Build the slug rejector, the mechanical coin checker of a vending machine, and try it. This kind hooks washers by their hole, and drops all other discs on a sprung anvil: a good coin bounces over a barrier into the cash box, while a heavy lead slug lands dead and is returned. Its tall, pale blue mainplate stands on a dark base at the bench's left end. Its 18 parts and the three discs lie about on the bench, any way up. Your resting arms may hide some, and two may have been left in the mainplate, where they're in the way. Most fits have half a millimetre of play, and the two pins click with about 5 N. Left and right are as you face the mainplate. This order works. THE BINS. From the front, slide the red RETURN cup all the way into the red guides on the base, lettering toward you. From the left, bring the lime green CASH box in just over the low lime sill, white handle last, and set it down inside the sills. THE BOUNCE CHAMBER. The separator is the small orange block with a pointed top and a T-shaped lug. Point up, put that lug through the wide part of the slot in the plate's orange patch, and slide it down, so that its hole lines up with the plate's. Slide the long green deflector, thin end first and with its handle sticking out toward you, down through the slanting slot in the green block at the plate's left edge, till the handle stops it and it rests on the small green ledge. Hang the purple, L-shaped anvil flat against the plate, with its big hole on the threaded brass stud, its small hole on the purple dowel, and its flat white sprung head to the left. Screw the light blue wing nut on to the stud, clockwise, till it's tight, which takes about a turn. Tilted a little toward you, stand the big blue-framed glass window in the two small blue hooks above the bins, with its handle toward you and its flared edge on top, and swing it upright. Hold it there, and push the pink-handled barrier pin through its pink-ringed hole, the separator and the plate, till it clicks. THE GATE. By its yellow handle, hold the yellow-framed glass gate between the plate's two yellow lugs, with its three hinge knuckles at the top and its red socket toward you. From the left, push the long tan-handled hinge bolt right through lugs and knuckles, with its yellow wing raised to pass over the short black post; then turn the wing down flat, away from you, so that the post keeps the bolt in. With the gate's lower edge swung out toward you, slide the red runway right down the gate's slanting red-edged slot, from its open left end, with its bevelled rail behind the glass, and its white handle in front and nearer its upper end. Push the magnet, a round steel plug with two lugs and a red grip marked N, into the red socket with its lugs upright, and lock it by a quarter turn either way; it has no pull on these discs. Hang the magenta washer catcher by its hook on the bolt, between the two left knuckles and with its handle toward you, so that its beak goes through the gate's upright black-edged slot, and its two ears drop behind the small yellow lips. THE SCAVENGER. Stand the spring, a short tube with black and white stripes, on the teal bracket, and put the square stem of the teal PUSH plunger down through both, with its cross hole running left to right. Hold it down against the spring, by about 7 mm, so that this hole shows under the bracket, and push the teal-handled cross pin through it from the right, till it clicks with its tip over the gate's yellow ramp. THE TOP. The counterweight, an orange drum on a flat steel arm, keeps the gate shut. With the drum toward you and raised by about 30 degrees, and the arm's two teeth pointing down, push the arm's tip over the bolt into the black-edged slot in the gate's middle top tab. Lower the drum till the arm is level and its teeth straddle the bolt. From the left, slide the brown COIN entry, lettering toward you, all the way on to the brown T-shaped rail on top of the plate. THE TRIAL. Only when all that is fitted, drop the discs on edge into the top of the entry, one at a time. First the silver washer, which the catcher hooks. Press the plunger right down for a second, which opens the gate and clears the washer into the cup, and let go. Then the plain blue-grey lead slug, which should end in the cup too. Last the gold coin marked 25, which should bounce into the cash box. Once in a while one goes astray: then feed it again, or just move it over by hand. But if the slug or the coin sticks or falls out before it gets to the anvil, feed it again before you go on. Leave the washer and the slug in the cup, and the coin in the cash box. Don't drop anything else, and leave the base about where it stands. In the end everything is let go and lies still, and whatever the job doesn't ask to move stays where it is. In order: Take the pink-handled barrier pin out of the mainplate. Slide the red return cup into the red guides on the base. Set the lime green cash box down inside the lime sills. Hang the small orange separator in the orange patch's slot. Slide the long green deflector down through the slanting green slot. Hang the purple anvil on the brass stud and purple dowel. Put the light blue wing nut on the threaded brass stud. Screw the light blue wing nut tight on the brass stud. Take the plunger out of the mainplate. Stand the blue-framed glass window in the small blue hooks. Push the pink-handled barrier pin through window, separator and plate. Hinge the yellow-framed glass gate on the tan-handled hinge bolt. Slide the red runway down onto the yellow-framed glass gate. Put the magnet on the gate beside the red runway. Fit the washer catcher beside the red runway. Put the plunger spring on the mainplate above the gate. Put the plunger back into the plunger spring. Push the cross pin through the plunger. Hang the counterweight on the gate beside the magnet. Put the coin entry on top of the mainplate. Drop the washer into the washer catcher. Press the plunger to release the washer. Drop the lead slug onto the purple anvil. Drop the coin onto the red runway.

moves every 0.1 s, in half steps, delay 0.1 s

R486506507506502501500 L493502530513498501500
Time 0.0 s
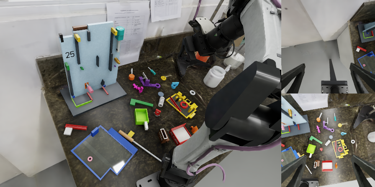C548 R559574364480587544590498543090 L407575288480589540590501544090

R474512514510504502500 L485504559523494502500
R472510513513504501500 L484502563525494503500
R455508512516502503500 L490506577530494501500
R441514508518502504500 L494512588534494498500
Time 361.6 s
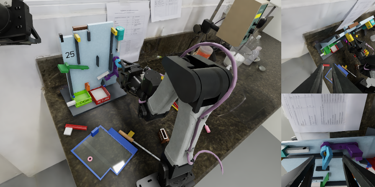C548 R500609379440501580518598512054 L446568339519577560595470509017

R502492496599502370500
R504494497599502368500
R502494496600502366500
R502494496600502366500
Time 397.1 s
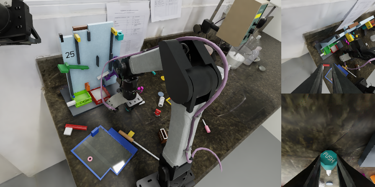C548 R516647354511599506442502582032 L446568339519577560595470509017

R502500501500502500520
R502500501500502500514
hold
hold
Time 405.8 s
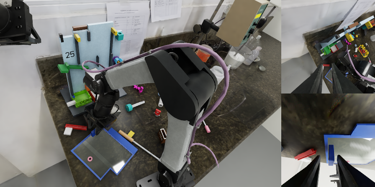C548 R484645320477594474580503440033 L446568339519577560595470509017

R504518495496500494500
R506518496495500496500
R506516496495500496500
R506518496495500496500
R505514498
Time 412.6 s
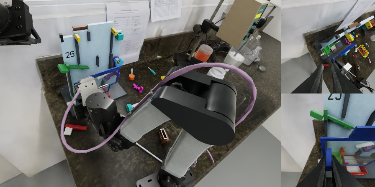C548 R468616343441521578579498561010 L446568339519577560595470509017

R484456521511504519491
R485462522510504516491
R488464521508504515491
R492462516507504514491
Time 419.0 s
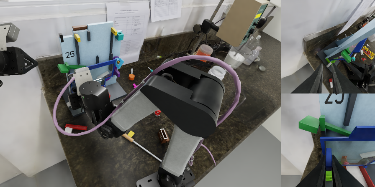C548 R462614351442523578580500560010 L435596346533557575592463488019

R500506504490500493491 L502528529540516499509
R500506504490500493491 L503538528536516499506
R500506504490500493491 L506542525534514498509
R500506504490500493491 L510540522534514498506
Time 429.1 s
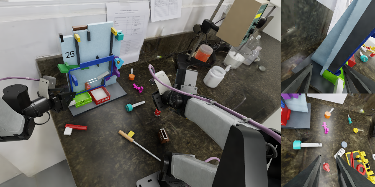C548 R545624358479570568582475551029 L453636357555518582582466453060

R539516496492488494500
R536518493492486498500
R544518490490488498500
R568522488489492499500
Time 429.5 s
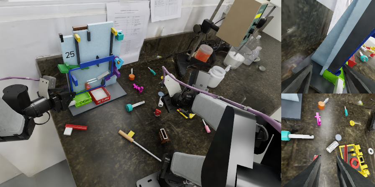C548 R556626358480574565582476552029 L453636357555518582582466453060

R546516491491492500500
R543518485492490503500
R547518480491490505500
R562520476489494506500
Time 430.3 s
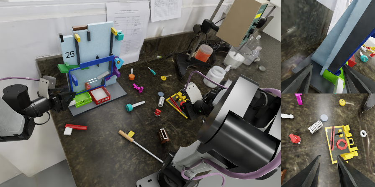C548 R578631353484579559585481549035 L453636357555518582582466453060

R559518459493496514500
R552516456495494515500
R547514456496494518500
R542512453501496521500
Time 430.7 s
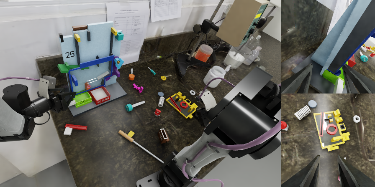C548 R593633346485580558588485544035 L453636357555518582582466453060

R540510452505498522500
R542508449507500523500
R518506466506496520500
R517506468512500521500
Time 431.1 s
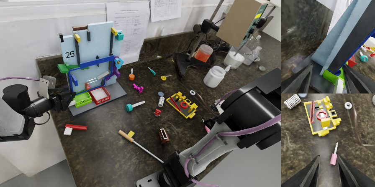C548 R606634338484578560592490539035 L453636357555518582582466453060

R521506464517506521500
R536508457520512523500
R525504470517510519500
R514508480523512517500
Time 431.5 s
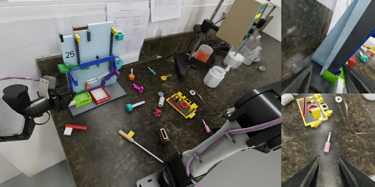C548 R614636331486574566595492529035 L453636357555518582582466453060

R507512486525514516500
R507516486525516516500
R494526489525518516500
R481528498525518514500
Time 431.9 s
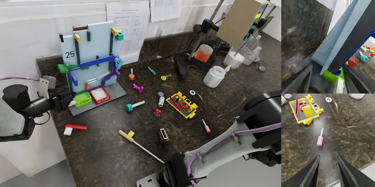C548 R618637328491567574598491520035 L453636357555518582582466453060

R475524506522512515500
R477516507516508512500
R481510509513506510500
R471512506511504514500
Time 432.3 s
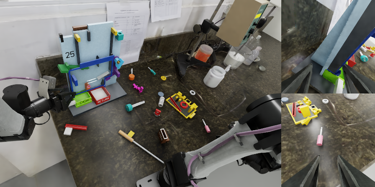C548 R616641328494562578599492514035 L453636357555518582582466453060

R467512504508502515500
R468510503508502515500
R468510503508502517500
R470508503507502514500
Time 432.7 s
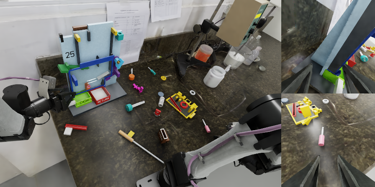C548 R615642327494561579599493512035 L453636357555518582582466453060

R474504503507500514500
R476502504507500512500
R479502503506500511500
R479502503506500511500
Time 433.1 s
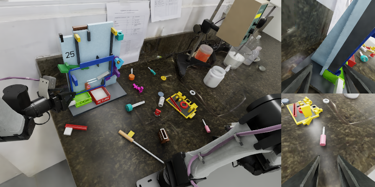C548 R614642328494561579599494512035 L453636357555518582582466453060

R477502502505500513500
R479502503506498511500
R484502501504500511500
R487504500501500507500
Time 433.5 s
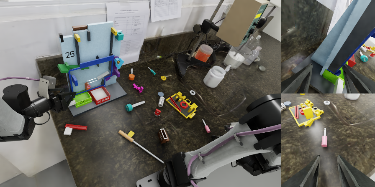C548 R613642328492559581599497512035 L453636357555518582582466453060

R492504498
R496502498
hold
hold
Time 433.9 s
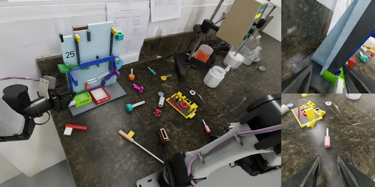C548 R611642328491558581599499512035 L453636357555518582582466453060

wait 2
R507504510500502500500
R510508520499506497500
R508512530
R504514535
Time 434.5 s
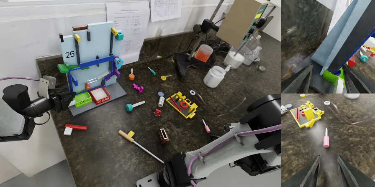C548 R611644329492558581600501509035 L453636357555518582582466453060

R505514536
R508516530498502495500
R509514524498502495500
R507514519496500494500
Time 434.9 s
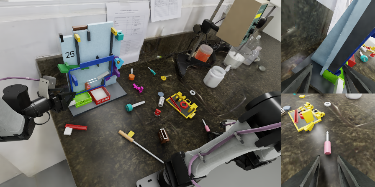C548 R610645334492557582600501509035 L453636357555518582582466453060

R506514516496500494500
R503516517496500494500
R499516515495498496500
R498516514495498496500
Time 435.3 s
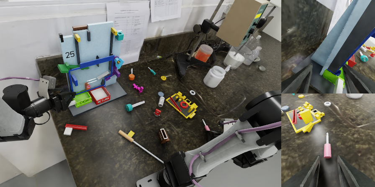C548 R610647336491557582600502509035 L453636357555518582582466453060

R502512510496498494500
R504508506496498494500
R505506504494500493500
R505504504494500493500
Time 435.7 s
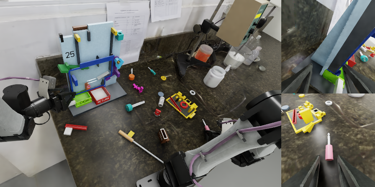C548 R609648337490557581599503510035 L453636357555518582582466453060

R505504504497500492500
R506504505497498492500
R507502503497498492500
R505500503
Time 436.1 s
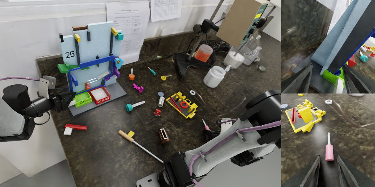C548 R609648337491558581599502510035 L453636357555518582582466453060

R506500501
R504498502
R504496502
R502496501
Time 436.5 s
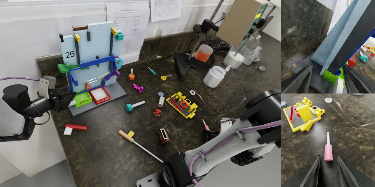C548 R610649337492559580599500510035 L453636357555518582582466453060

R502496501
R502496501
R502496501
R502496501
R502496501
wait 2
R500498500500500500465
R500498500500500500465
R500498500500500500487
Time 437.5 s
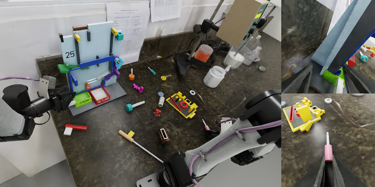C548 R610649337492559580599500510014 L453636357555518582582466453060

R500498500500500500487
R500500500500500500487
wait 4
R495488497500502504490
R488474497498502510490
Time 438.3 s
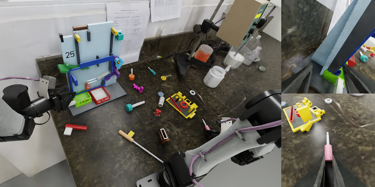C548 R610648337492559580599500510014 L453636357555518582582466453060

R484454501498502510490
R483440508498500510490
R470426521499498513490
R461420532498498514490
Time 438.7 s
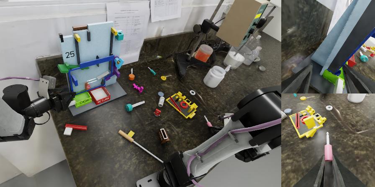C548 R608638339491559580599499512014 L453636357555518582582466453060

R445412543497496516490
R436406547497496516490
R429408548498494514490
R425410547497494512490
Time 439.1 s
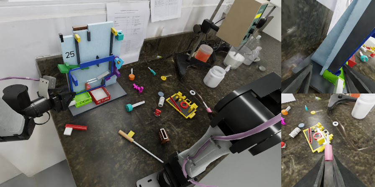C548 R599622348484557580598500519014 L453636357555518582582466453060

R417420541497494512490
R413426539498496510490
R418444530498498508490
R425456524498500508490
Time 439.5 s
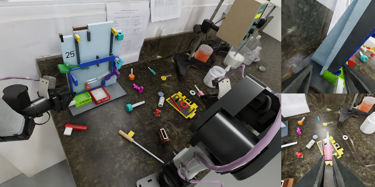C548 R583608355476556579596500528014 L453636357555518582582466453060

R435470520498502508490
R433482515498502508490
R430492513499502506490
R431494512500502504490
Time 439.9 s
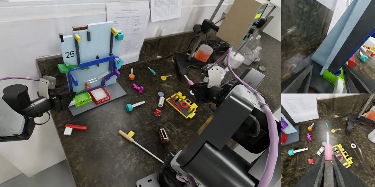C548 R569602358471555579594501533014 L453636357555518582582466453060

R432496512502504501490
R435498512504504502490
R438502511504506502490
R438506511506506501490
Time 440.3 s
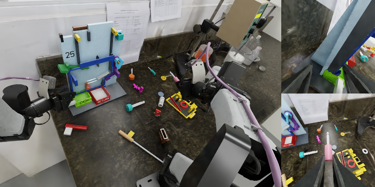C548 R554601358467554577592502539014 L453636357555518582582466453060

R438508511506506501490
R447506510508508502490
R448506511508510502490
R446506512510510502490
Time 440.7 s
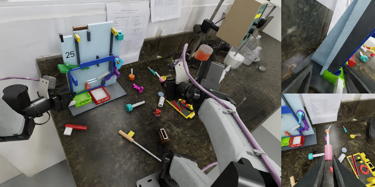C548 R541604356463554576590501543014 L453636357555518582582466453060

R454506514510510502490
R454506514512510503490
R449506514514510504490
R454502514514510504490
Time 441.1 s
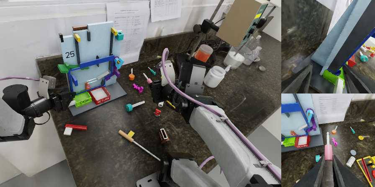C548 R529607354460554574588501547014 L453636357555518582582466453060

R451500515515510505490
R449498516516512508490
R449500514514510507490
R448504513514512509490
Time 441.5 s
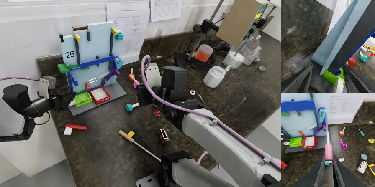C548 R517610352456552573586501551014 L453636357555518582582466453060

R445504514515512509490
R442504510516510512490
R440506510514510513490
R440504510516510514490
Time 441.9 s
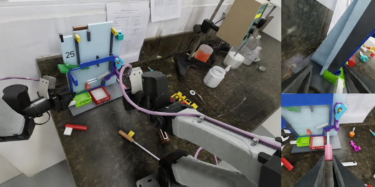C548 R506615349454551572584500554014 L453636357555518582582466453060

R433504506515510516490
R457498511513512515490
R457498511513510515490
R452504508511508514490
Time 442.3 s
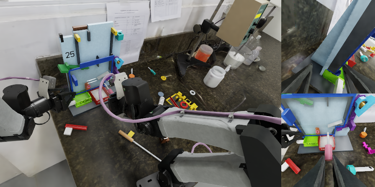C548 R496619347452550572583501555014 L453636357555518582582466453060

R439516498508502511490
R446522506507502510490
R458512518508504511490
R467502529510506511490
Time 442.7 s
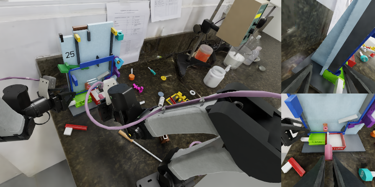C548 R487629344450554568581499559014 L453636357555518582582466453060

R469492529512506512490
R470484532511508514490
R475486530511508514490
R480488528510508511490
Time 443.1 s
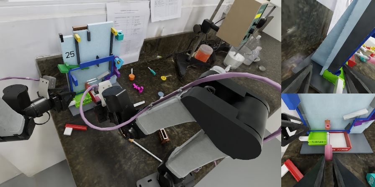C548 R484631346450553568580499560014 L453636357555518582582466453060

R486490525508508511490
R487492523507506508490
R487492523507506508490
R488494521506506507490
